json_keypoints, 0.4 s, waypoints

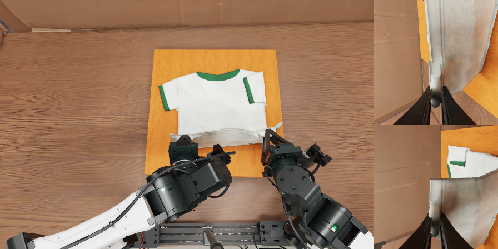R 236 -149 248, 93 15 -34, -35 7 -93, 11. L 232 60 234, 81 1 -59, -59 0 -81, 11. Camera 45 32 888, 33 3 -94, -2 -100 -4
{"right": {"points": [124.7, -166.7, 288.3, 241.8, -150.1, 262.6, 230.8, -147.9, 233.3]}, "left": {"points": [135.0, 58.4, 304.8, 222.6, 60.1, 221.2, 241.1, 60.2, 246.5]}}

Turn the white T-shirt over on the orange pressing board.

{"right": {"points": [101.1, -177.0, 239.8, 211.0, -151.2, 197.8, 202.0, -149.5, 180.0]}, "left": {"points": [106.3, 58.3, 268.8, 189.1, 56.5, 181.3, 202.4, 56.8, 196.2]}}
